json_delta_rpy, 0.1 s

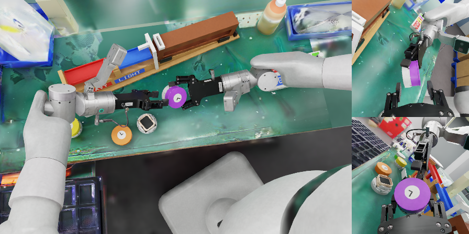R 416 -17 92, 34 94 -5, 71 -22 67, 61. L 424 37 126, -26 -83 -50, -77 -13 63, 52. Camera 192 124 948, 19 -12 -97, -53 -85 0

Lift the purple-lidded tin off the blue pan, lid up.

{"right": {"position": {"x": -0.2, "y": 0.3, "z": -5.2}, "rotation": {"roll": -0.4, "pitch": 3.8, "yaw": -0.7}, "grip": 0.71}, "left": {"position": {"x": 0.6, "y": 1.5, "z": -5.1}, "rotation": {"roll": 0.0, "pitch": -3.5, "yaw": -2.4}, "grip": 1.00}}
